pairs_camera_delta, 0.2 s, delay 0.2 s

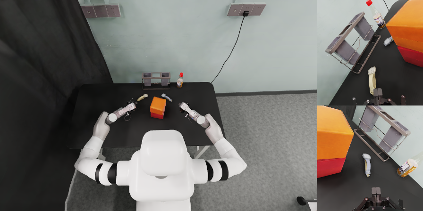R 170 -8 1311, -52 -47 71, 62 -78 -6, 0. L -179 -19 1314, 60 -43 67, 52 85 9, 0. Camera 1227, 1 -50 -87

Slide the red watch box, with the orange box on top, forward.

R: position x=-25 y=+22 z=-4 rotation rx=-4.9 ry=+2.8 rz=-11.1 | L: position x=+32 y=+11 z=+2 rotation rx=-4.0 ry=-1.0 rz=+15.9
